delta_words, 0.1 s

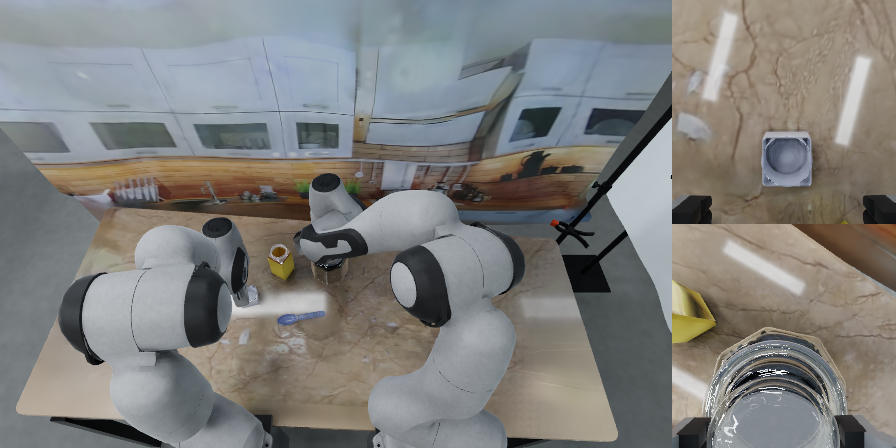R -26 1020 618, 0 100 0, 87 0 50, 62. L -278 1063 518, 0 100 0, -26 1 97, 78. Camera 1191, 0 83 56, 100 0 0

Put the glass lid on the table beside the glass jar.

R up 8 away 1 close 8 L tipaway 0 close 1
